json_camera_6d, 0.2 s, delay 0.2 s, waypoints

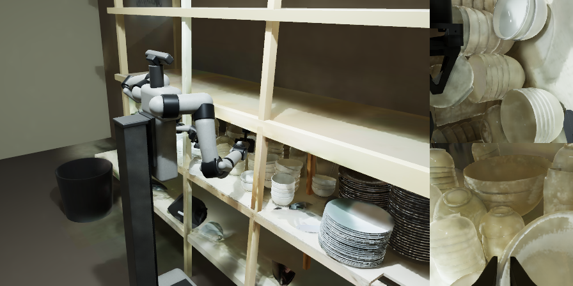R 158 -7 2024, 8 -23 97, 99 11 -5, 8. L -22 -1 2012, 82 55 -14, -51 83 22, 88. Camera 906, 0 -94 -34
{"right": {"position": [0.158, -0.007, 2.024], "rotation": [0.095, -0.966, -0.240, 0.993, 0.111, -0.051], "gripper": 0.008}, "left": {"position": [-0.022, -0.001, 2.012], "rotation": [-0.237, 0.104, -0.966, -0.515, 0.830, 0.215], "gripper": 0.088}}

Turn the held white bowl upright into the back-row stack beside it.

{"right": {"position": [0.179, -0.001, 2.040], "rotation": [-0.119, -0.992, -0.036, 0.984, -0.113, -0.142], "gripper": 0.000}, "left": {"position": [-0.038, -0.001, 2.016], "rotation": [-0.251, 0.215, -0.944, -0.562, 0.761, 0.323], "gripper": 0.090}}
